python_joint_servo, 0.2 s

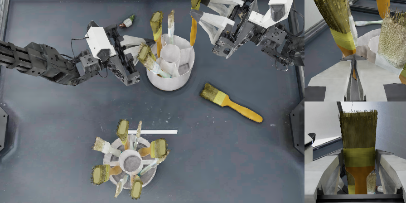R joints -38 -7 57 -11 -56 18, 222 -107 255, 45 89 7, 88 -43 -20, 37. L joints 23 25 40 0 -58 0, 204 3 110, 41 -90 -12, -91 -42 1, 0. Camera -148 -4 822, 28 0 -96, -1 -100 0
right.servo_j([-0.661, -0.125, 1.001, -0.189, -0.978, 0.314])
right.gripper.move(0.037)
left.servo_j([0.404, 0.430, 0.697, 0.005, -1.009, -0.006])
left.gripper.move(0.000)

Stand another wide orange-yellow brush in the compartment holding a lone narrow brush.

right.servo_j([-0.660, -0.057, 0.967, -0.189, -1.065, 0.298])
right.gripper.move(0.000)
left.servo_j([0.402, 0.453, 0.722, 0.010, -0.974, 0.000])
